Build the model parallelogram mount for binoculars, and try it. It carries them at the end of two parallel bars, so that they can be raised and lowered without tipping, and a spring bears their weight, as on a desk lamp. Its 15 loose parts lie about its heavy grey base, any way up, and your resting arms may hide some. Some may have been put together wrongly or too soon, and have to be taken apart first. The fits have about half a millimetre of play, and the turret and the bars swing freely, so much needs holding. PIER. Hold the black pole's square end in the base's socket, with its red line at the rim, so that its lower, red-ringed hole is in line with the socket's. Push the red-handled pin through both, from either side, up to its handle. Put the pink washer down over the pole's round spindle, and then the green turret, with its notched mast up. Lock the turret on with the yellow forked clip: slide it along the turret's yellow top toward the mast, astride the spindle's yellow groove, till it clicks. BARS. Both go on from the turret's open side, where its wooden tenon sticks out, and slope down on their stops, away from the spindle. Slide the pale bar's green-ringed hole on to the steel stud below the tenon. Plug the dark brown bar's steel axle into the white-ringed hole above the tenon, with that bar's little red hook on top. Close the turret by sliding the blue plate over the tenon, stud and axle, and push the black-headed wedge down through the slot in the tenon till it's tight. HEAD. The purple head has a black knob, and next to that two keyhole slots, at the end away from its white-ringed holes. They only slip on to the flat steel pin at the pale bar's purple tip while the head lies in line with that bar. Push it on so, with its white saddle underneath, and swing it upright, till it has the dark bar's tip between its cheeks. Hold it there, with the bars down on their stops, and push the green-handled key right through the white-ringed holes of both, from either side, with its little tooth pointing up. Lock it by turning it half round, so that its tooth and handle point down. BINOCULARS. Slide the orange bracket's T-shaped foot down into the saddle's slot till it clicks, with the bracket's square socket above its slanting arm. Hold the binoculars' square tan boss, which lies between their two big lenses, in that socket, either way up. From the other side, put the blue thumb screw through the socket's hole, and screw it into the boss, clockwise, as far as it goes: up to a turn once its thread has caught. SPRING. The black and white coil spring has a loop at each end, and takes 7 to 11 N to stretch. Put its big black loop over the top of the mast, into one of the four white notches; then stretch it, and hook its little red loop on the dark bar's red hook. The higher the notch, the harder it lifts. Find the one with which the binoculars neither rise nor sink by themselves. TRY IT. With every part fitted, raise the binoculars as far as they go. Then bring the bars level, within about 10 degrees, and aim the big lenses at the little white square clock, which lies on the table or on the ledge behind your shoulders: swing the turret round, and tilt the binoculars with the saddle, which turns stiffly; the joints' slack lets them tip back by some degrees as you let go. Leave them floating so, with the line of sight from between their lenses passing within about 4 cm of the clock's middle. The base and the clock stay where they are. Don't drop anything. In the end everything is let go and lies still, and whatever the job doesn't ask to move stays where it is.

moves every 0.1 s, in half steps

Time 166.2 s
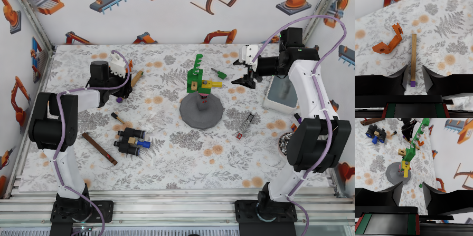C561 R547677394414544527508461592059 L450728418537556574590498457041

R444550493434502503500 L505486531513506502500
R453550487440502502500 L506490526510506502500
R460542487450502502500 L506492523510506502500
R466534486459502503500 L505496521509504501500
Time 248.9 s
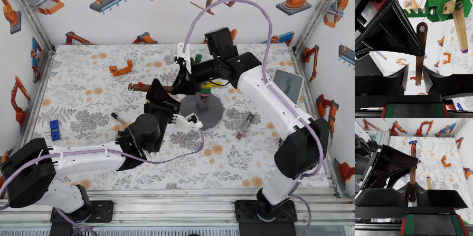C561 R497671372410543502500497600016 L487667374525497597491599506041

L512518521498500506500
L512518521498502506500
L509514516
L506514512
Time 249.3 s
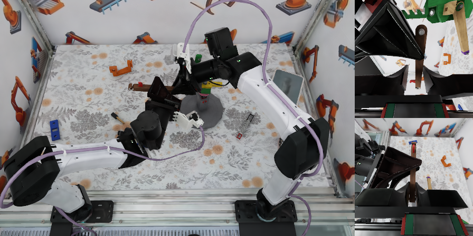C561 R497671372410543502500497600016 L488667376525497597491599505041

L507516507
L507516507
L504516508
L504516508
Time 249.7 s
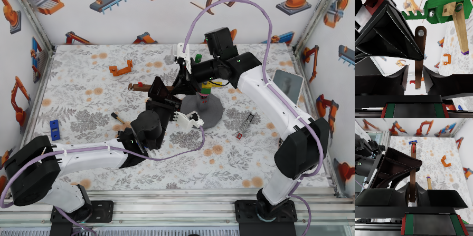C561 R497671372410543502500497600016 L488668377526497597490599505041

L504514505
L502510504
L502504501
hold
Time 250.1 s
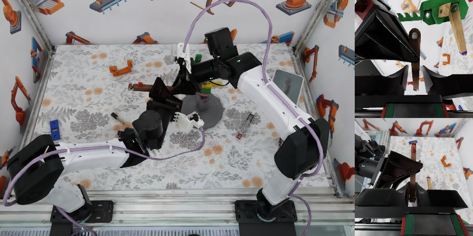C561 R497671372410543502500497600016 L489669377526499597489599504041

hold
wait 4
L500498500500498500460
L500498500500498500460
L500498500500498500477
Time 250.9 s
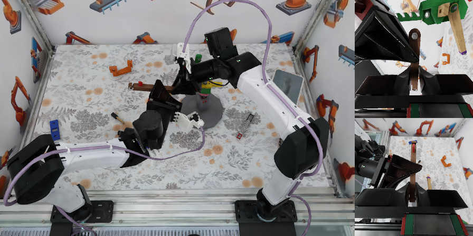C561 R497671372410543502500497600016 L489670377526499597488599504018

L500496500501500498482
L500496500501500498482
L500496500501500498482
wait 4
R500500500500500500514
R500500500500500500514
R500500500500500500513
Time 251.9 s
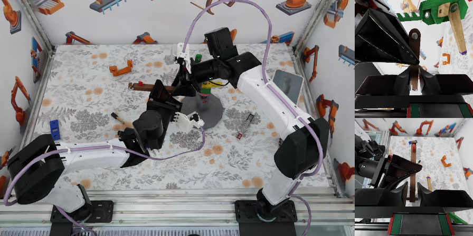C561 R497671372410543502500497600028 L489670377526499597488599504018

hold
hold
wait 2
R503492500
R507484497
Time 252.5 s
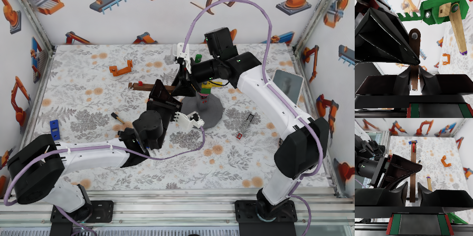C561 R497671372410543502500497600029 L489669377526498597489599505018

R508476499
R511472498
R519456497
R526442494
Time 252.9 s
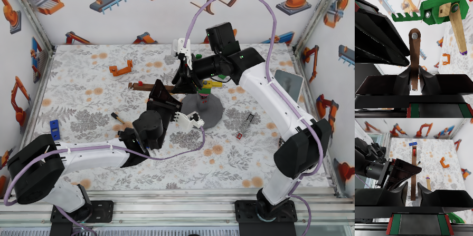C561 R497665372410543502501497600029 L489669377526498597489599505018

R524454497
R521478495
R513506492494498498500
R511512495494498498500
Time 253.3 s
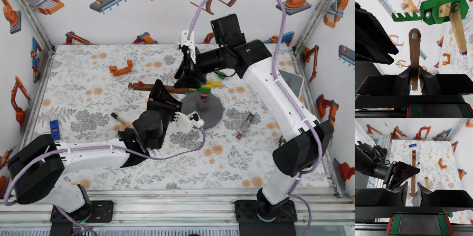C561 R499660371410543502501496600029 L489669377526498597489599505018

R508508499
R508506499
R507506500
R504504501
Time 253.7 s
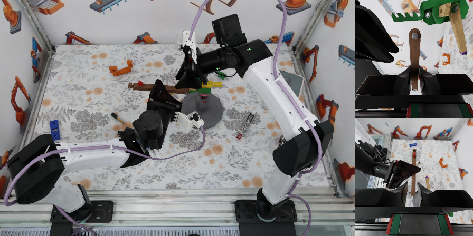C561 R500660371410543502500497600029 L489669377526498597489599505018

hold
hold
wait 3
L477520506494496501490
L455540512489492502490
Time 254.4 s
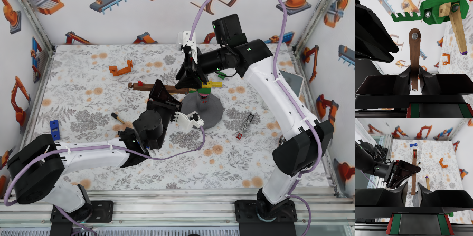C561 R500660371410543501500497600029 L488669378525499597489599504018

L454540510489492502490
R497492476500500500531 L443560509482492505490
R496482453498500499531 L438572505478492504490
R494470435499500502518 L428580508475490504490
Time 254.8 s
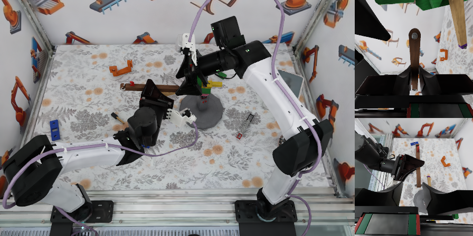C561 R500663370410544499500500600059 L480674381519504598489599499018

R495444416 L425586509473488503490
R499426404504502505500 L427588507472488502490
R500422405505504506500 L426590505470488501490
R517436419501508508500 L424590503470488501490
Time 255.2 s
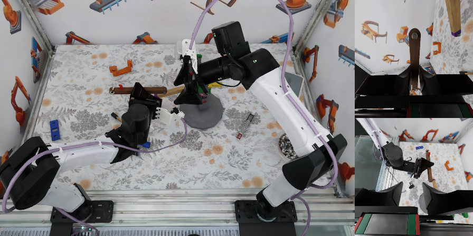C561 R499655356409542497497499600059 L469683384511514598489599488018

R533452435497510508500 L423590502468486500490
R540456450498512510500 L426590502470486498490
R545470492499510512500 L432586499471488499490
R550488525500510514500 L437582495472488498490
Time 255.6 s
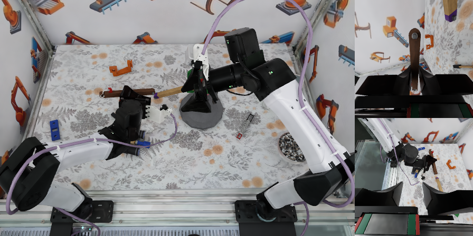C561 R505652351408539500501502600059 L458692387504524597492597476018

R551500553500508514500 L443578494472488498490
R543512557504502512500 L458564490478492500490
R535510561510498514500 L473554486483496500490
R531520563509496511500 L485546482486498502490
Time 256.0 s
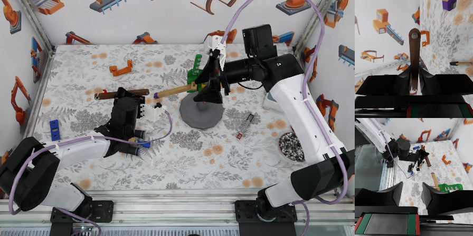C561 R514655362406535505507506600059 L454696389501529596495596471018

R530526565510496510500 L487542484486498502490
R529528567511496508500 L485542482488498504490
R529528564511496508500 L487540484488498504490
R530528562511496508500 L488534486491498503490
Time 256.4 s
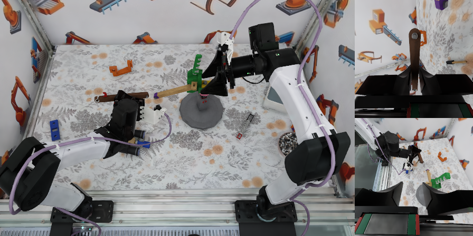C561 R520664373406533506509507599059 L453699387500532595494595468018

R531526561511494508500 L491520491493498503490
R529524559514494508500 L495508497
R529526557513496506500
R528530551511496505500
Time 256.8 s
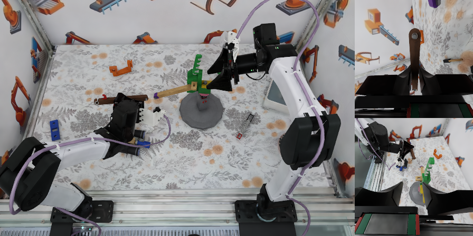C561 R526672384405530507509505599059 L452701386500535594494594466018

R529530549511496505500
R530538545509496504500
R528542534508496506500
R521538522507496505500
